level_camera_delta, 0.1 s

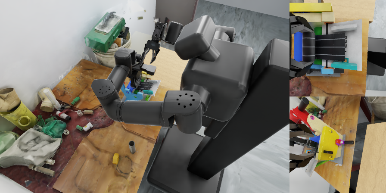R 15 794 839, -36 77 -52, 91 18 -36, 45. L -53 861 710, 6 100 -2, -37 0 -93, 70. Camera 1028, 0 82 58, 100 0 0

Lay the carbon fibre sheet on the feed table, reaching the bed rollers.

R500500500500500500499 L500504500500500500497
